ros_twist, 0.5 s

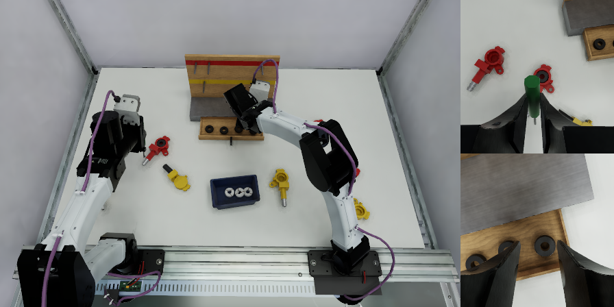R 457 -56 57, 70 -17 -70, -26 -96 -2, 44. L 330 278 175, 87 -13 -47, -15 -99 -1, 15. Camera -174 16 938, 50 0 -87, 1 -100 0

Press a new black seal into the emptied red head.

right_twist: {linear: {x: 0.000, y: 0.000, z: -0.009}, angular: {x: 0.01, y: 0.00, z: 0.00}}
right_gripper: {position: 0.044}
left_twist: {linear: {x: 0.000, y: 0.000, z: 0.000}, angular: {x: 0.00, y: 0.00, z: 0.00}}
left_gripper: {position: 0.000}
